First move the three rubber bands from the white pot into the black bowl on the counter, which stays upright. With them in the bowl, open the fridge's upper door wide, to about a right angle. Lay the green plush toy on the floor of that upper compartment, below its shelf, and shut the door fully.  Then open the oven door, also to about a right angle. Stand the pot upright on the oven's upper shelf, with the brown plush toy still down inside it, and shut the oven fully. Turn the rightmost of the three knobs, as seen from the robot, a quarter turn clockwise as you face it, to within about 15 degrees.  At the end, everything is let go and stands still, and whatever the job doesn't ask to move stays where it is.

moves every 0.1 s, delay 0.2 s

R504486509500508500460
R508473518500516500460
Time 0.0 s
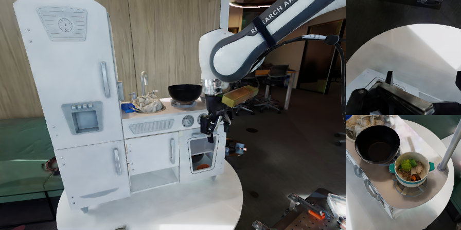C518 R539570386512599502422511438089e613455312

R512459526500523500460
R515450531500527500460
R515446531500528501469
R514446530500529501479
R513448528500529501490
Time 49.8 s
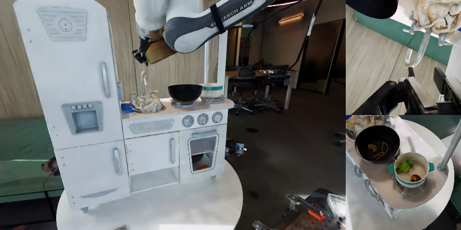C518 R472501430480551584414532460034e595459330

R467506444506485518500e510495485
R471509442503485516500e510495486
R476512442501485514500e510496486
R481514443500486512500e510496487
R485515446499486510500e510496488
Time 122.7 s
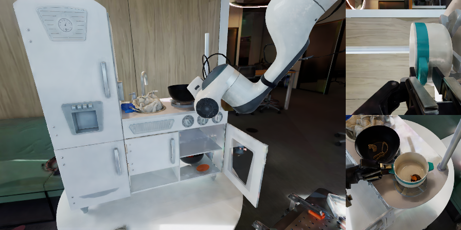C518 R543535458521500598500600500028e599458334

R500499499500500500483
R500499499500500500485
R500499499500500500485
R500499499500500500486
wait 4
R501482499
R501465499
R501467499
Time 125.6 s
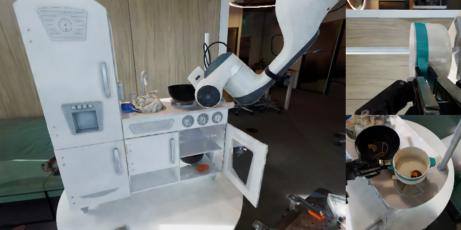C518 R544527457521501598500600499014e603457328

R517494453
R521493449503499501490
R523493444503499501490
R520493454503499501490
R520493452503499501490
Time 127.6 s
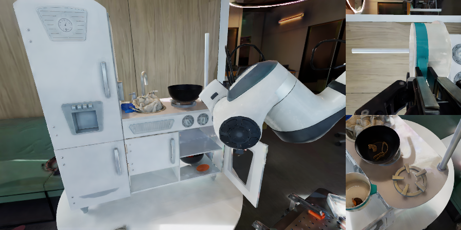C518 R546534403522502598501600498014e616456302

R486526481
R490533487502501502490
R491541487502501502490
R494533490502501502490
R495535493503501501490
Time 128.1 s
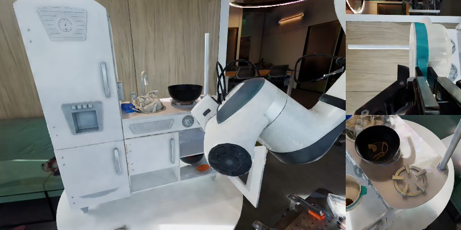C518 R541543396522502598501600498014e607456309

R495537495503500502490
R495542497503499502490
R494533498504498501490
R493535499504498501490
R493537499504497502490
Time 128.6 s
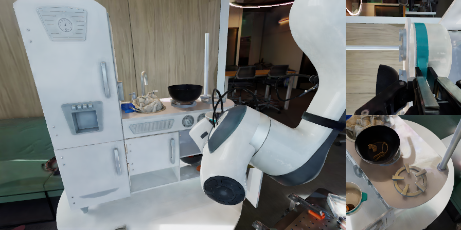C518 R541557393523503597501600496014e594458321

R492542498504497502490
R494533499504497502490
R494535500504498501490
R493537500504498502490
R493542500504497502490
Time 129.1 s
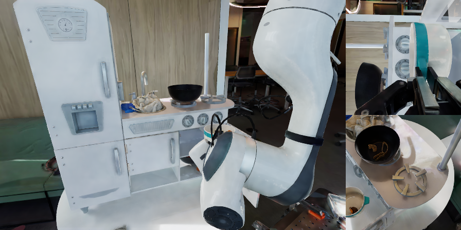C518 R540572393522503597502600496014e581465333

R493533500504497502490
R492531511504497501490
R489528521505497502490
R488526528505497502490
R488518536504497502490
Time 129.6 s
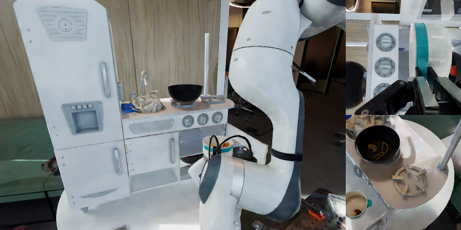C518 R538587395521504598502600496014e570475343

R487510541504497502490
R487503545504497502490
R490499535502497502490
R490500537501497501490
R488500539500497501490
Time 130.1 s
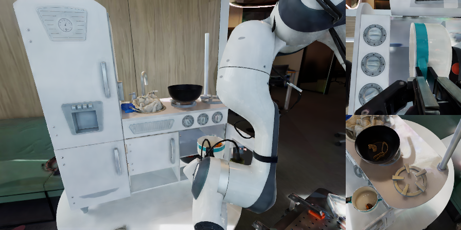C518 R535592409520500598501600499014e566481350

R486500544500497501490
R489500535
R490501536500497500490
R489503538501497500490
R487503543501496500490
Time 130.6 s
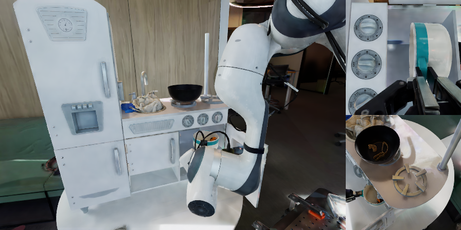C518 R532592422519501598500600499014e568482354

R489503534500497500490
R490507532
R489509528
R489510526500497500490
R489510524
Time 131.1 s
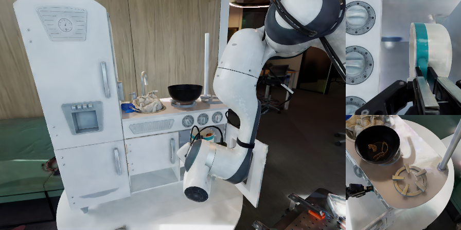C518 R530593434518501598500600499014e569485358

R491509521
R492506515
R493507510
R493507507
R493509505500497500490
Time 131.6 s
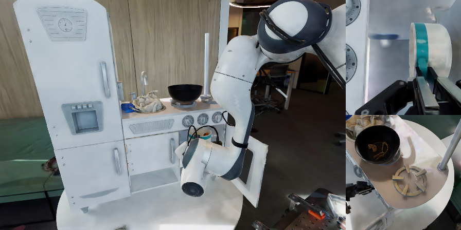C518 R528596442518501598500600499014e568488362

R494509506500497500490
R494510506501497500490
R494509506501497500490
R494506505501497500490
R494503503501497501490
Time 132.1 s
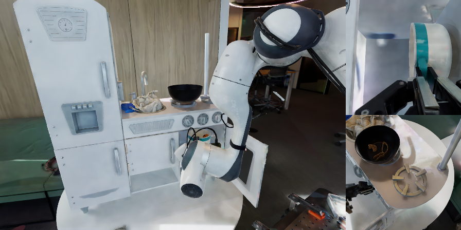C518 R528599444518501598501600499014e567491363

R494500502501497501490
R495499501501497501490
R495499501501497501490
R495499501501497501490
R496499500
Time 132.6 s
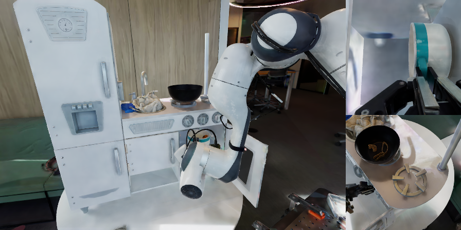C518 R527600444518501598501600499014e566492364

hold
hold
hold
hold
hold
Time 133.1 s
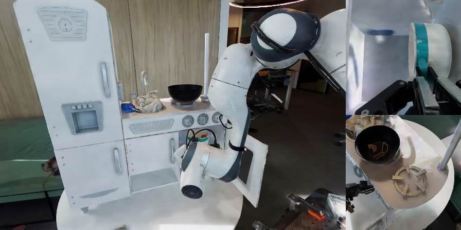C518 R526600445516500599500600500014e566492364

hold
hold
hold
R501499499500500500516
R501499499500500500516
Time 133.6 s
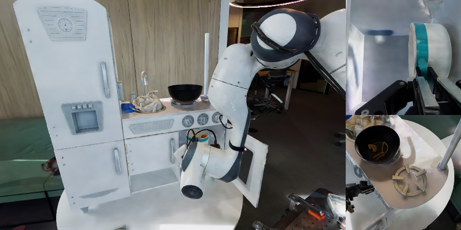C518 R526600444516500599500600500014e566492364

R500499500500500500516
R500499500500500500507
hold
hold
hold
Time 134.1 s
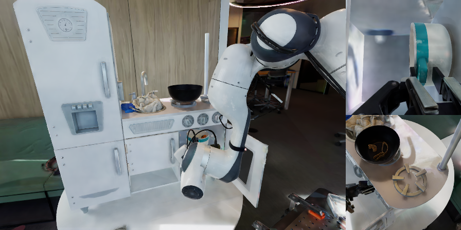C518 R526600444516500599500600500030e566492363

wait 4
R498499485
R496499470
R495498457
R500489450498502500500
R506481449496503500500
R512474454494504501500
R522461457491505502500
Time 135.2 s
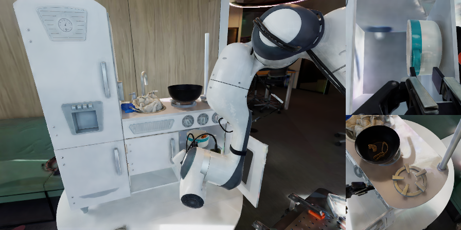C518 R524601432515503599500600497030e566488359

R530451458487505502500
R536444460482505502500
R541437462480504502500
R545434471478501501500
R547434479477498500500
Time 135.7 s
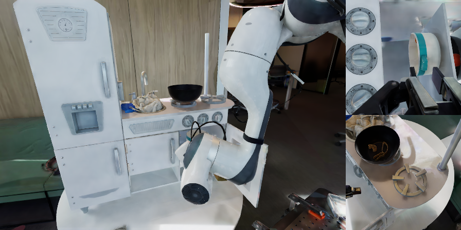C518 R530588417520520596494598481030e579472344

R548437487477495500500
R548440493477494500500
R536456495485495500500
R524471496492496499500
R513488495497498498500
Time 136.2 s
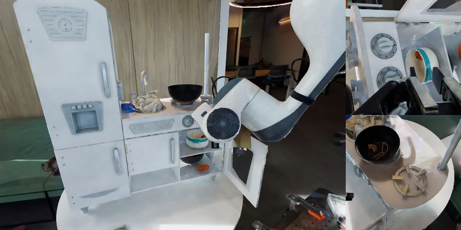C518 R544568413516548586492588453030e605456317

R507500496497499497500
R504504500497500497500
R502503501498501497500
R501501503
R500501503
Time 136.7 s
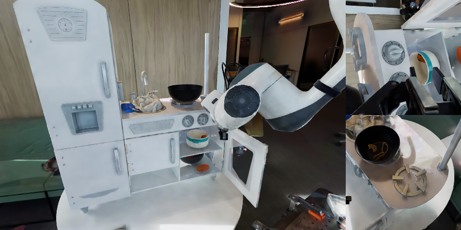C518 R547564411514550586494587451030e614455307

R498500502
R497500502
R496500501
R497500501
R498500501
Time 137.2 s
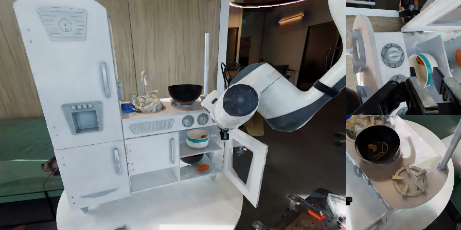C518 R547564411515550585495586450030e613455307

hold
hold
hold
hold
hold
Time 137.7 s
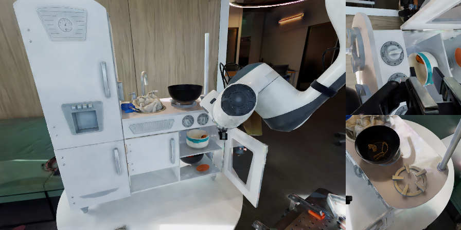C518 R547565412515550585495586450030e613455308

hold
hold
hold
R515502503496498500470
R529503507492497501470
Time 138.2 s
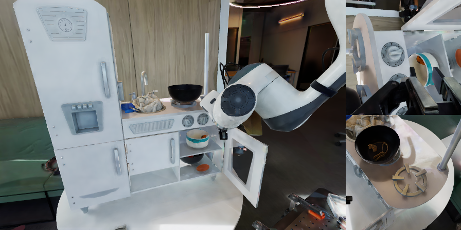C518 R547565412516550585495587450030e613455307

R542505510488495501473
R540502508490495502484
R542500505490494502494
R542500503489493502500
R546502503488492502500
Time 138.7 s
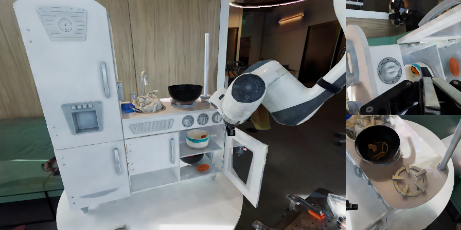C518 R558567417515560579496580440000e617456305

R539501502490493502500
R539502501490493502500
R539503500489492502500
R542504501488492503500
R534503499490493503500
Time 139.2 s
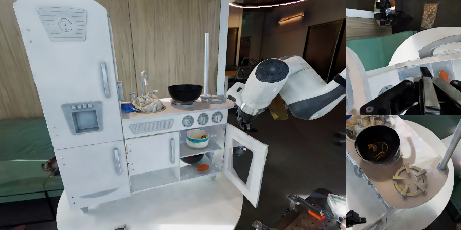C518 R573568421511570570500571429000e623456302

R532509499490494504500
R531515499489493504500
R530519499489494504500
R518531497492494503500
R503541495496495503500
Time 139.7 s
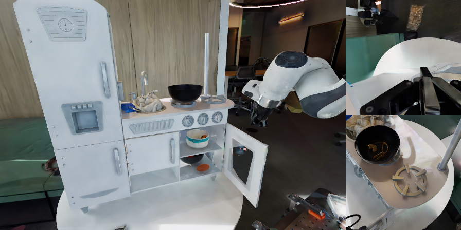C518 R589571424507579560503560420000e625456304

R492543493497495503500
R476536489499493500500
R461525487500489498500
R463513489501490499500
R459505487503488497500
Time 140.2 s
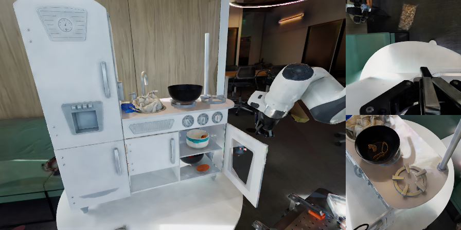C518 R589583421506581558511558419000e622455312

R457501485505486494500
R463499486505488495500
R462499487507486493500
R463499488508483491500
R462499490510481489500
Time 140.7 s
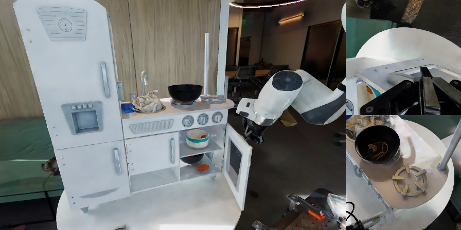C518 R576584417503578562527559424000e619455315

R460500492511480488500
R460501495512479487500
R461502498512479487500
R462502501512480486500
R463503503512481486500
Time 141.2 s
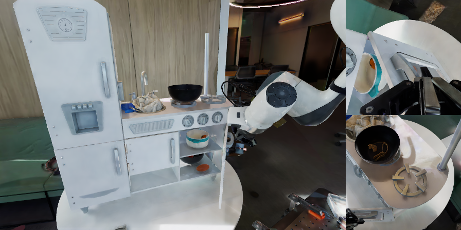C518 R565583415500569572552561441000e616455315

R464504505513481485500
R464505507513481484500
R466505509513481483500
R466506511513482482500
R467506513514483482500
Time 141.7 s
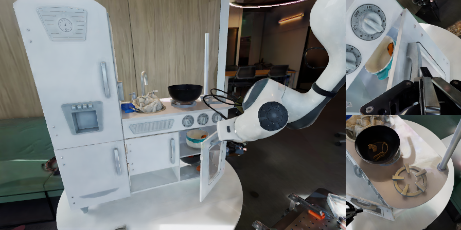C518 R554583417496556583575557466000e610455320

R468506515514483481500
R470507516514484481500
R472507517513484481500
R475508516511486483500
R478508516509488485500
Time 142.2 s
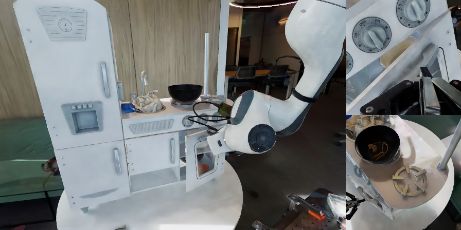C518 R543582424491538592592539493000e601457330

R483507513507491489500
R486506511505493492500
R490505506502495496500
R492504503501496498500
R493504503500497499500
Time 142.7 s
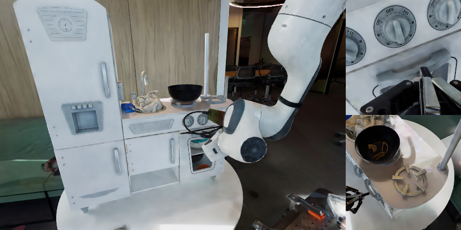C518 R539583429488531594596526504000e596460336

R493503503500497499500
R506498498505495495533
R519492493510493491533
R523489491511493490530
R534482495513492488520
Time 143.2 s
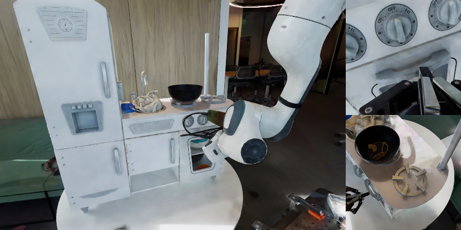C518 R540582429487528595597521507013e597460336

R543474500515491485510
R540459502518490483500
R534448501519490483500
R522457496513492488500
R513471492507494493500
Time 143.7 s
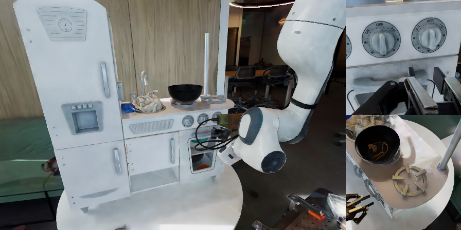C518 R551574431482510598598500518033e600459334

R509485490503496497500
R506494491501497498500
R505499493500497499500
R504500493499497499500
R505499495
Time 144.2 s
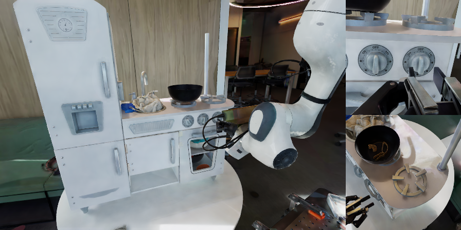C518 R553567431479505598598493521033e604456329

R504499496
R502499497
hold
R498501500
R498502500
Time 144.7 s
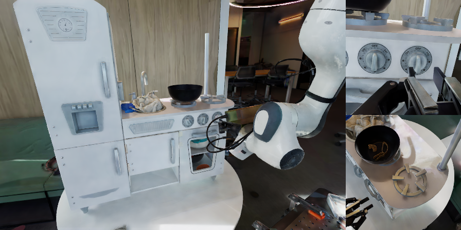C518 R555566429478505597597492523033e606456327

R498502501
R498502501
R498502501
R498501501
R498501501
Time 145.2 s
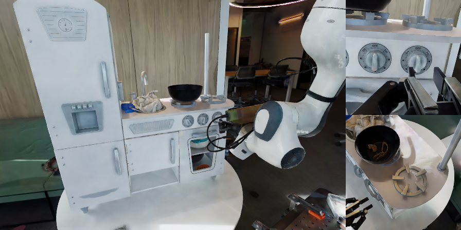C518 R555566429478506597597493523033e606456326

R498501501
R499501501
R499501502
R499501502
R498502508500500499500
R497502513
R496503517501500498500
R496503517501500497500
R497504516500501496500
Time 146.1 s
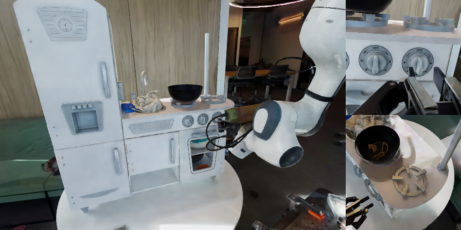C518 R554566431477505597597493523033e606456327

R499504515500501496500
R499503514501501496500
R500503514501500496500
R501503513501500496500
R502503511500501496500
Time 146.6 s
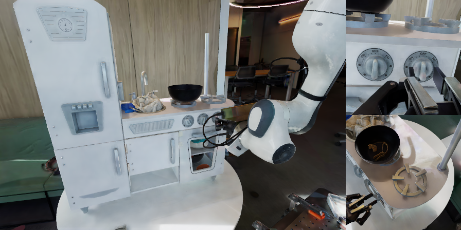C518 R552566435477505597597492523033e604457330

R502503508500501496500
R502502505500501497500
R503502504500501497500
R503502503
R503502503
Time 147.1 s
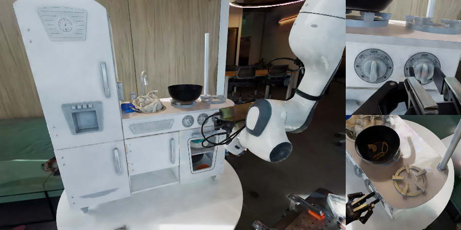C518 R551566437477505597597491523033e604457332

R503501503
R501501502
hold
R498500499
R498500499
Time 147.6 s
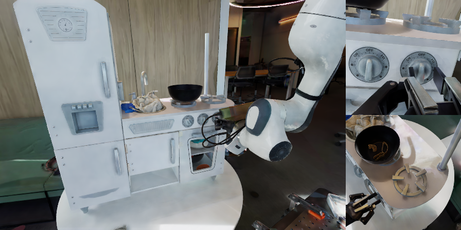C518 R553567438478506597597489522033e604457332

hold
hold
hold
hold
R501500500500500500467
R501500500500500500467
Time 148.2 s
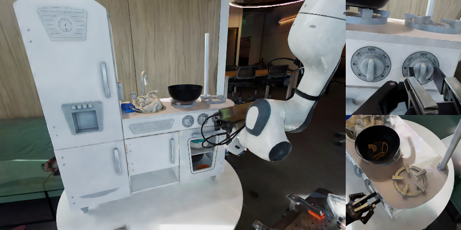C518 R552567438478506597597488523033e604457333

R501500500500500500471
R500500499500500500481
R500500499500500500491
R500500500500500500491
R500500500500500500491
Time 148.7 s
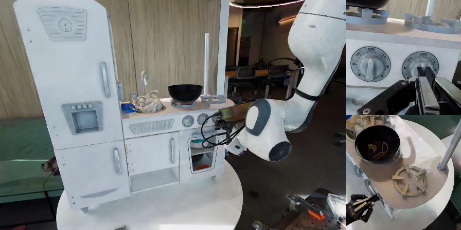C518 R552567438478506597597488523009e604457333

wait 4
R500500500495501523491
R500500500490502545491
R500500500486503564491
R500500500484504572491
R500500500483504577491
R500500500483504579491
R500500500483505580491
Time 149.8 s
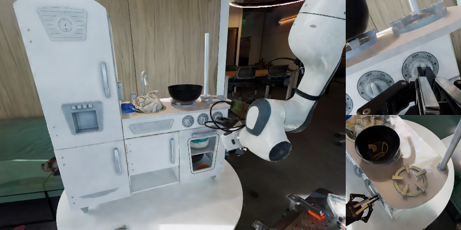C518 R552567438478506597582554516009e604457332

R500500500483505581491
R500500500487503559491
R500500500492502537491
R500500500496501519491
R500500501498501509491
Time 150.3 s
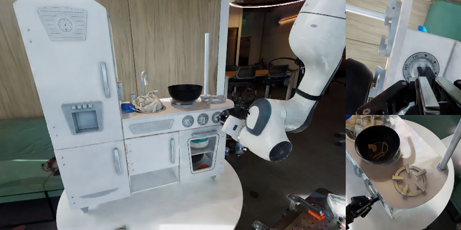C518 R552567438477506597517599498009e604457332

R500500501499501505491
R500500501500500504491
R500500501500500503491
R500500501500500503523
R500500501500500502523
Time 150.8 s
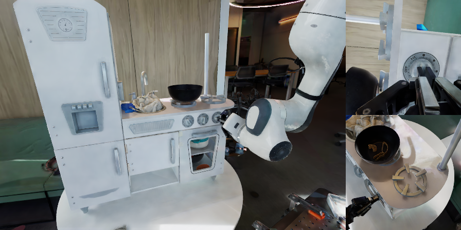C518 R552567438477506597511599496009e604457332

R500500501500500502522
R500500500500500502512
hold
hold
hold
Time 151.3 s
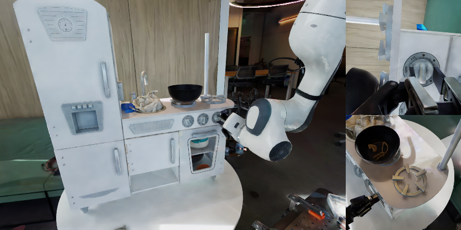C518 R552567438477506597509599496032e604457332

hold
hold
hold
hold
hold
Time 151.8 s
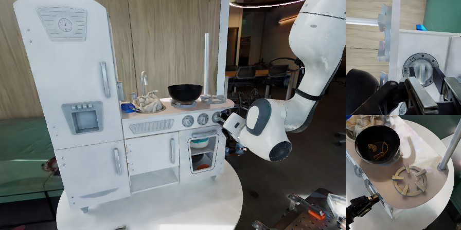C518 R552567438477506597509600496032e604457332

R503498486501500500528
R506497471500500500527
R508496459500500500524
R510494460501501500514
R503470463501501500505
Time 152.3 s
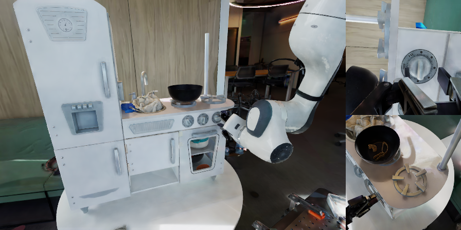C518 R552568434477507597509599495055e605457330

R495449468
R495452476
R499462481
R506479485
R509493489
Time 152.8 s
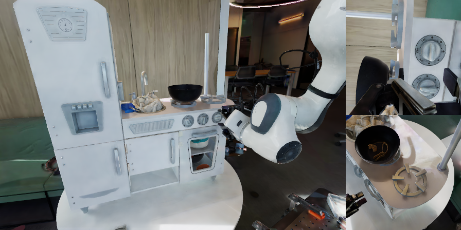C518 R548557426476505597507600497060e611455319

R508499491500501497500
R506500493499501497500
R504499494
R503497497
R503497499
